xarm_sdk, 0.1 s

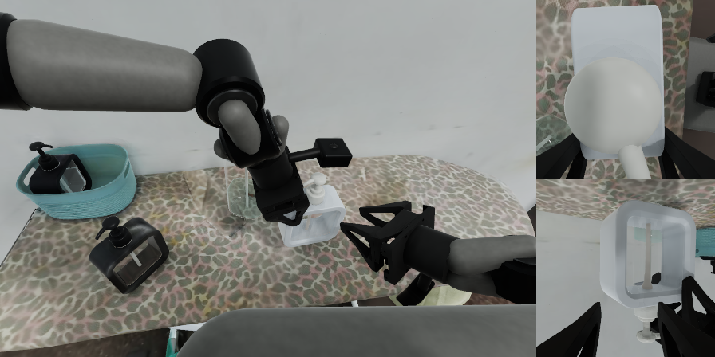R 303 -80 165, 71 57 -40, -62 78 2, 45. L 337 21 155, 5 -33 -94, -99 -16 0, 51. Base. Camera 64 61 509, 70 -1 -72, -1 -100 0
right.set_servo_cartesian([302.7, -79.5, 165.0, 177.8, 66.4, -143.6])
right.set_gripper_position(426)
left.set_servo_cartesian([336.9, 21.2, 155.1, 179.8, -19.2, -80.7])
left.set_gripper_position(481)
base.move(0.0, 0.0, 0.0)

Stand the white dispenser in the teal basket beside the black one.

right.set_servo_cartesian([302.6, -79.6, 164.7, 177.8, 66.4, -143.6])
right.set_gripper_position(430)
left.set_servo_cartesian([334.5, 25.0, 166.5, 179.9, -19.2, -78.8])
left.set_gripper_position(377)
